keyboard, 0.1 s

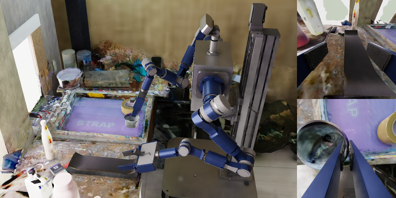R -82 1124 1491, -33 94 3, 18 3 98, 8. L -121 1131 1125, -92 36 15, 16 -1 99, 86. Camera 1367, 0 56 83, 100 0 0

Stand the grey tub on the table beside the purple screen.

R> a2 s15 q3 x8
